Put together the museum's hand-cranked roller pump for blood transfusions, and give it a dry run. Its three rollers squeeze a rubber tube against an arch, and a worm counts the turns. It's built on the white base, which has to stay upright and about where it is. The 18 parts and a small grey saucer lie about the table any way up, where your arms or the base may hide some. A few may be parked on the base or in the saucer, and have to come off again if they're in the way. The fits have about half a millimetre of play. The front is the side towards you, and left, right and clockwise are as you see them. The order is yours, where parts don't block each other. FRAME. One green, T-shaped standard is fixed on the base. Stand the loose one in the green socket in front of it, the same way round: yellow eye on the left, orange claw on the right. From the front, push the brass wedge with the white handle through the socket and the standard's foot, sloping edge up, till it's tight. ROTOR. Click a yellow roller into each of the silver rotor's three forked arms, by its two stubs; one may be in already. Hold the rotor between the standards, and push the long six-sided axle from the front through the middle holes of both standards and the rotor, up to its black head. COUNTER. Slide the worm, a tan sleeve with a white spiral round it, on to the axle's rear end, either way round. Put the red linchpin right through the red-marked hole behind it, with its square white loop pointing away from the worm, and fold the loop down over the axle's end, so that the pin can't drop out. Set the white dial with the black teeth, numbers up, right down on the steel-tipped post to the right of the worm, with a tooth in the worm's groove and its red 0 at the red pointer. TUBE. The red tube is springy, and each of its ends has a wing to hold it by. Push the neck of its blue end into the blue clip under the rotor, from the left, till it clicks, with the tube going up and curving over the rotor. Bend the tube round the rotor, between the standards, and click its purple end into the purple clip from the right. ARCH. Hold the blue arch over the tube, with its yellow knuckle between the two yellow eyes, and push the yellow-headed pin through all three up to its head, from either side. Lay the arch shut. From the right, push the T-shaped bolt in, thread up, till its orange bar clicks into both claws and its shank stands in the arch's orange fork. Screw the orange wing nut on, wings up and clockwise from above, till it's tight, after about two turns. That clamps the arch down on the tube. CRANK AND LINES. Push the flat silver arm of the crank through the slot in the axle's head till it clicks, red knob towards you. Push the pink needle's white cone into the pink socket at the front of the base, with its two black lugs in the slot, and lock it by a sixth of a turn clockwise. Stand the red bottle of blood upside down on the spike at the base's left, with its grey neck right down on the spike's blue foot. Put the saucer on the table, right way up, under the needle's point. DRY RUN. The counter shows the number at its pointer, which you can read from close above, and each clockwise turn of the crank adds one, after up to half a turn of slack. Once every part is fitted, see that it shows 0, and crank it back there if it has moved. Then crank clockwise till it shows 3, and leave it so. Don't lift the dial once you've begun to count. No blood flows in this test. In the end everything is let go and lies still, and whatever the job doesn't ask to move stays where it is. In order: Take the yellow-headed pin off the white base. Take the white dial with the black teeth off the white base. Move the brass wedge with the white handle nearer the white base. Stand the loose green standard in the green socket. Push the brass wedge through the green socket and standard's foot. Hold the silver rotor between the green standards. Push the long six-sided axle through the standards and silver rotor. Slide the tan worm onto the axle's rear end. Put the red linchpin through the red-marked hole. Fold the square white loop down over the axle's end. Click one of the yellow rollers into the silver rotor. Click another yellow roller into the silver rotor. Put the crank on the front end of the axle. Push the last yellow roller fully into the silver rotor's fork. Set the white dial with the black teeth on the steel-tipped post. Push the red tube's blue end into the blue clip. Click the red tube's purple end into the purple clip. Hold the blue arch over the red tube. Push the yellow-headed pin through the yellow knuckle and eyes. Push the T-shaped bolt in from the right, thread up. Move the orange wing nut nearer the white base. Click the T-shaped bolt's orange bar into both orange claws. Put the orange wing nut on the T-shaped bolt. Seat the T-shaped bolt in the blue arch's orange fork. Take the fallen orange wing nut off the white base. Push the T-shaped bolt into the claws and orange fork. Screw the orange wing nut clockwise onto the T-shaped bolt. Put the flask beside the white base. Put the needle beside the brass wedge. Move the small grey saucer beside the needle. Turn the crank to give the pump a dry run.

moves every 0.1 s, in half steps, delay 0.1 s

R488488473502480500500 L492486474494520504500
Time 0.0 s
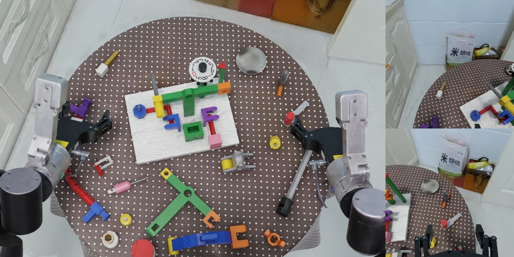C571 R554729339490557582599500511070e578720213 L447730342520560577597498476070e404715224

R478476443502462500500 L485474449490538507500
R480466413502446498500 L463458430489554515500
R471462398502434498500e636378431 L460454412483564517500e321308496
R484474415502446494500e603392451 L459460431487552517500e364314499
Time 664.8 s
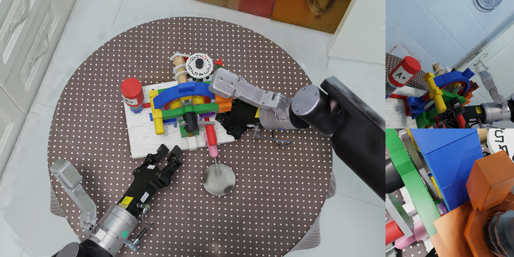C571 R510762350438575522533499595000e591682274 L487737325552515584561425475036e396710218

R507520487 L548498505469490484500
R507520487 L551496507469490484500
R507520487 L549498511473492486500
R507520487 L547500513477492487500
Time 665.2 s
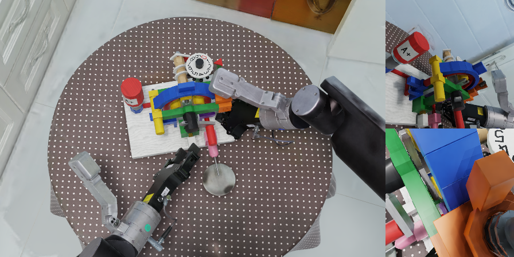C571 R510762350438575522533499595000e591682274 L496738326548529583554416498036e405716219

R507520487 L538506522483494491500
R507520487 L532506524492498495500
R507520487 L522508523496500498500
R507520487 L517508517e527510508
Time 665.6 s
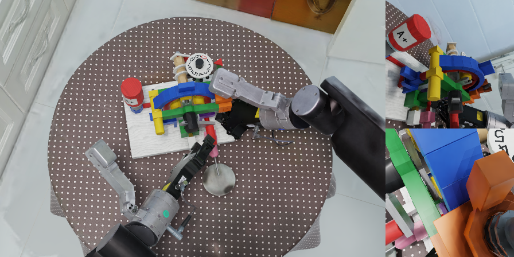C571 R510762350438575522533499595000e591682274 L502739330547535581549413509036e414720222

R507520487 L513508515e522508505
R507520487 L509504513
R507520487 L509504513
R507520487 L509504513
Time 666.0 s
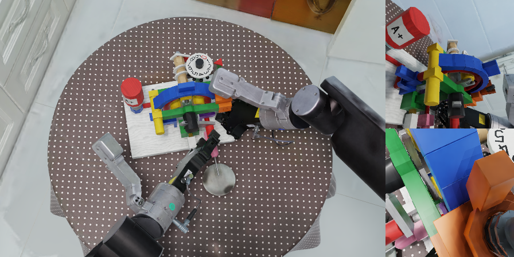C571 R510762350438575522533499595000e591682274 L504741333547535581549413510036e418721224

R507520487 L509504513
R507520487 L509502509
R507520487 L506500506500500500464
R507520487 L504500502500500500464
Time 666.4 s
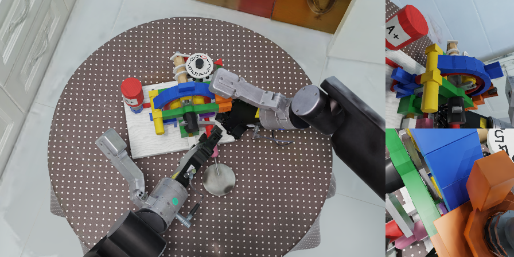C571 R510762350438575522533499595000e591682274 L505742335547535581549413510030e419722225

R507520487 L502500500500500500476
R507520487 L502502500500500500485
R507520487 L502502500500500500485
R507520487 L502500500500500500485
R507520487
R507520487
R507520487
R507520487
R507520487
R507520487
R507520487
R507520487
R507520487 L492514497
R507520487 L482526493
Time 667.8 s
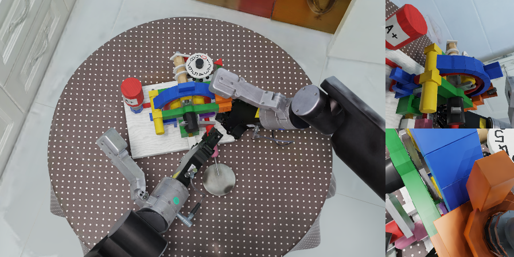C571 R510762350438575522533499595000e591682274 L506742335547535581549413509016e419722225

R507520487 L467532490
R507520487 L461526491
R507520487 L457516491
R507520487 L455506491
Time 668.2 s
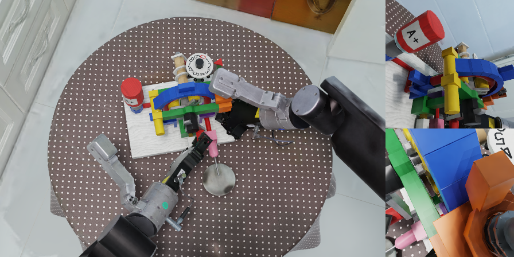C571 R510762350438575522533499595000e591682274 L501746334547535581549413509016e416721223

R507520487 L457496491
R507520487 L459486491
R507520487 L463476492
R507520487 L468470494
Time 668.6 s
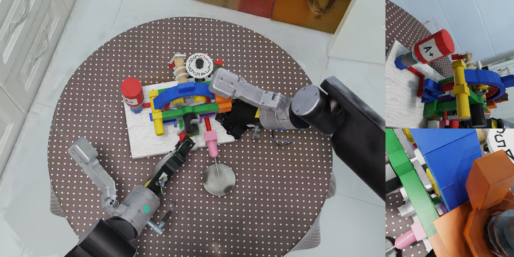C571 R510762350438575522533499595000e591682274 L493745333547535581549413510016e410718220

R507520487 L478462497
R507520487 L484458497
R507520487 L492454499
R507520487 L498454500
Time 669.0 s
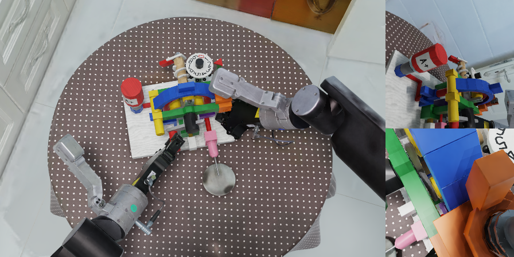C571 R510762350438575522533499595000e591682274 L488738331546536581549413510016e406716219

R507520487 L510456503
R507520487 L518456505
R507520487 L528460506
R507520487 L536464506e535516514
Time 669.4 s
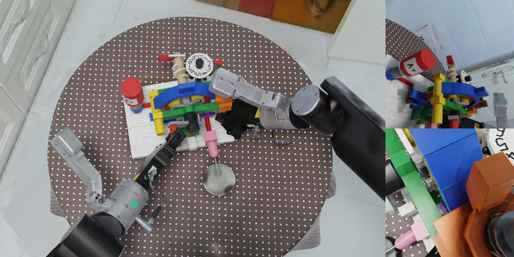C571 R510762350438575522533499595000e591682274 L489731332546536581549414511016e407717221

R507520487 L542476505e539518513
R507520487 L544484505
R507520487 L545498507
R507520487 L543506507
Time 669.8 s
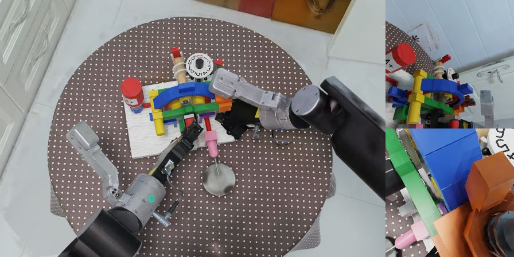C571 R510762350438575522533499595000e591682274 L497726333546535581549413510016e414720224

R507520487 L539514507
R507520487 L536520506
R507520487 L530528504
R507520487 L526532504
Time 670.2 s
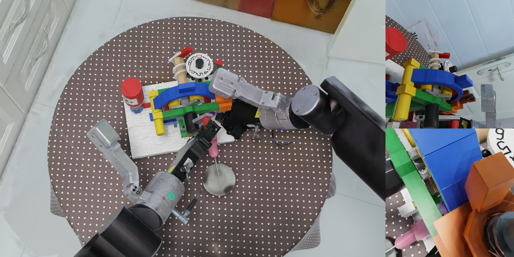C571 R510762350438575522533499595000e591682274 L504729335546535581549413510016e419722226

R507520487 L516538501
R507520487 L510540499500502500490
R507520487 L498542498
R507520487 L492542497
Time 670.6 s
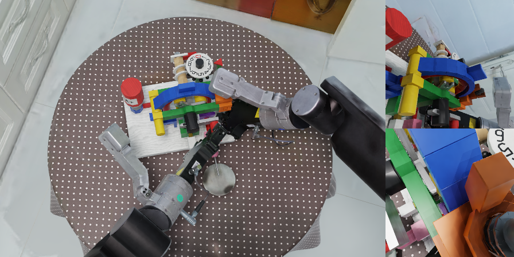C571 R510762350438575522533499595000e591682274 L507737336547535581549413509016e421722226

R507520487 L482540495e495498480
R507520487 L474538494e491496479
R507520487 L465532492
R507520487 L461528493
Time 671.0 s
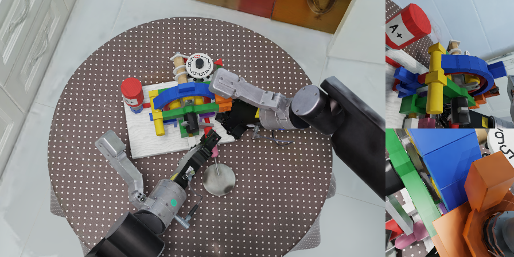C571 R510762350438575522533499595000e591682274 L504744335547535581549413509016e419722223

R507520487 L457518491
R507520487 L455508491
R507520487 L455498491
R507520487 L457488493
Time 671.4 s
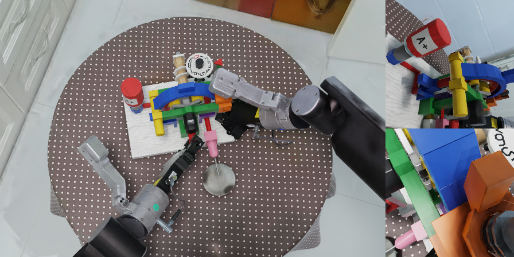C571 R510762350438575522533499595000e591682274 L496746333547535581549413509016e414720220

R507520487 L463478492
R507520487 L468470494
R507520487 L476464496
R507520487 L480460497
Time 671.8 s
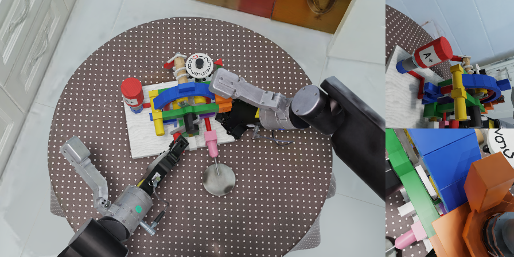C571 R510762350438575522533499595000e591682274 L489742332547536581549413510016e408717218

R507520487 L490456501
R507520487 L498454502
R507520487 L508454503
R507520487 L516454505
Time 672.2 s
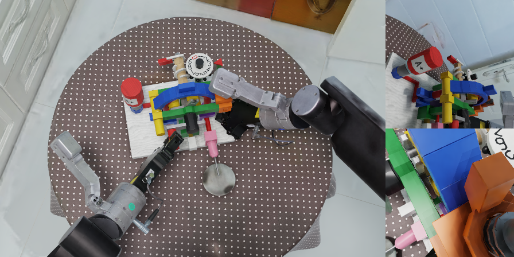C571 R510762350438575522533499595000e591682274 L488735331547536581550414510016e407717218

R507520487 L526460506e529514510
R507520487 L534464506e535516512
R507520487 L526478502
R507520487 L512494499
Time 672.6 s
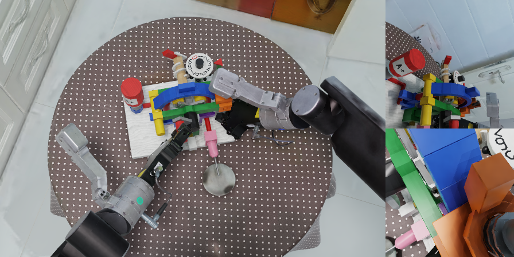C571 R510762350438575522533499595000e591682274 L491728333546535581549414510016e411719220

R507520487
R507520487
R507520487
R507520487
R507520487
R507520487
R507520487
R507520487
R507520487
R507520487
R507520487
R507520487
R507520487
R507520487
R507520487 L500500500498500500519
R507520487 L500500500498500500519
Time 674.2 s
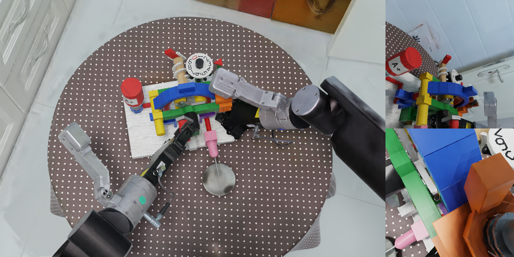C571 R510762350438575522533499595000e591682274 L493728333547535581549413509017e412719220

R507520487 L498498502500500500516
R507520487 L494494506
R507520487 L494494506
R507520487 L492494507
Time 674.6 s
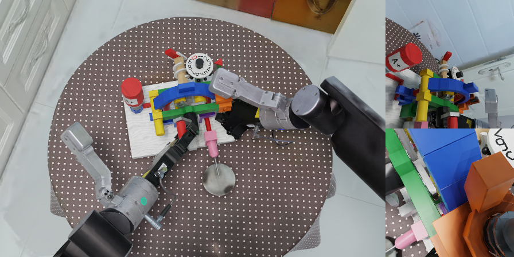C571 R510762350438575522533499595000e591682274 L494728332548536580549413510034e412719221

R507520487 L492494507
R507520487 L492494507
R507520487 L494494506
R507520487 L494494506
R507520487 L494496506
R507520487 L494496506
R507520487 L494496506
R507520487 L494496506
R507520487 L492496507
R507520487 L494498504
R507520487
R507520487
R507520487 L484488477
R507520487 L469478452
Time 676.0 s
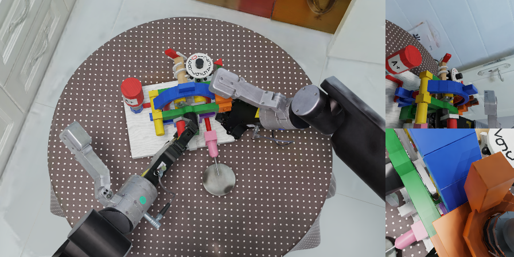C571 R510762350438575522533499595000e591682274 L493727332548536580549413509034e411719220

R507520487 L473484460
R507520487 L480500473506502504466
R507520487 L482506477514504505466
R507520487 L483522483523508511478
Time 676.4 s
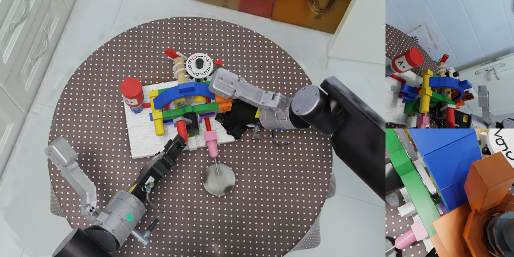C571 R510762350438575522533499595000e591682274 L488724325548533581550413505012e405715214

R507520487 L487532493527510514500
R507520487 L492544495527510516500
R507520487 L494540496527510514500
R507520487 L492540497527510512500
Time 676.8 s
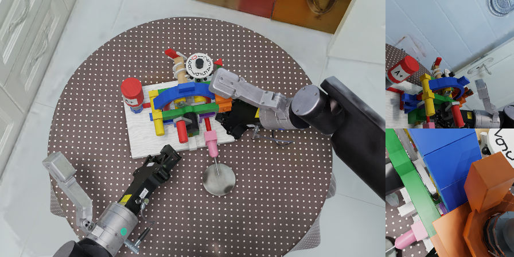C571 R510762350438575522533499595000e591682274 L486729324551519584557420484000e399711211

R507520487 L490538499527510512500
R507520487 L491530511519506511500
R507520487 L492520525513504507500
R507520487 L495506518506502504500
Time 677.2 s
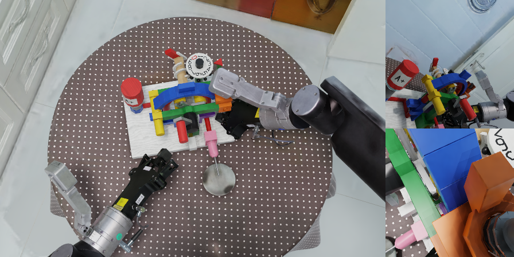C571 R510762350438575522533499595000e591682274 L485735324555510583561427469000e398710212

R507520487 L495502518
R507520487 L497500520
R507520487 L495500522
R507520487 L497500518
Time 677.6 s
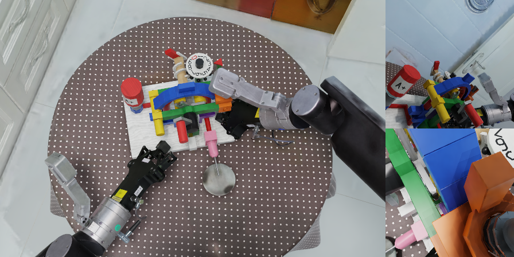C571 R510762350438575522533499595000e591682274 L484736329556509583562429466000e398711215

R507520487 L497498510
R507520487 L497498510
R507520487 L497500512
R507520487 L497500514
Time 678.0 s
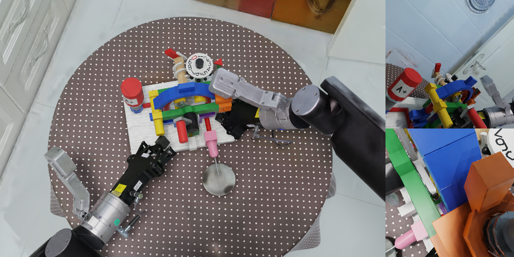C571 R510762350438575522533499595000e591682274 L483736331555509583562429466000e398712217

R507520487 L497500514
R507520487 L497498510
R507520487 L495498508
R507520487 L495498508
